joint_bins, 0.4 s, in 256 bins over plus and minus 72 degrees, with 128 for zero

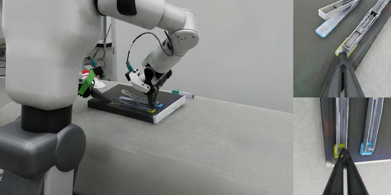R joints -73 -37 113 3 43 0 30, 269 -101 40, 30 25 -92, 95 -8 29, 0. L joints -39 27 -71 37 -35 -19 -12, 280 70 23, 44 -73 -52, -86 -52 0, 0. Camera -714 -664 424, 82 48 -30, 51 -86 0

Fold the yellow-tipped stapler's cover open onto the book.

127 128 128 127 128 128 129 0 128 128 128 128 128 128 128 1
